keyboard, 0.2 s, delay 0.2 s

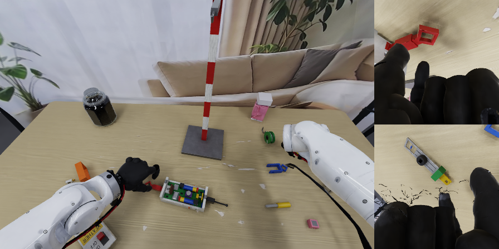R 422 556 372, -7 100 7, -83 -2 -56, 41, tips 3 -121 208, 15 -166 198, -4 -128 129, 4 -129 100, 23 -132 101. L -131 575 255, 48 87 -13, 24 1 97, 24, tips -13 144 194, -2 168 185, -21 139 96, -6 135 87, 10 128 81. Camera 621, -1 74 68, 100 1 0

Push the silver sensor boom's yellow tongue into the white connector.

R> d5 f1 w1 e1 x2 L> a1 r1 w1 z4
